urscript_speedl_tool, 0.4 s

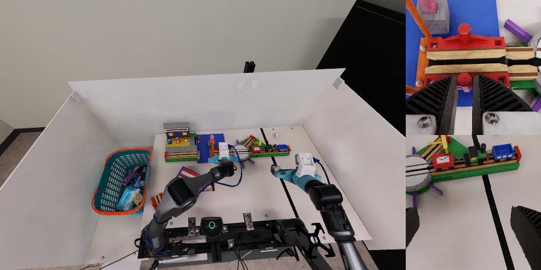R 372 639 309, 7 70 71, 99 0 -10, 89. L 99 804 471, 0 72 69, 100 -1 1, 13. Camera 866, -1 79 62, 100 1 0

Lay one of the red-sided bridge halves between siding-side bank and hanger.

speedl(in_tool([0.000, 0.000, 0.000, 0.00, 0.00, 0.00]), a=5) # right
rq_move(9) # right
speedl(in_tool([-0.004, 0.000, 0.005, -0.01, 0.00, 0.00]), a=5) # left
rq_move(188) # left
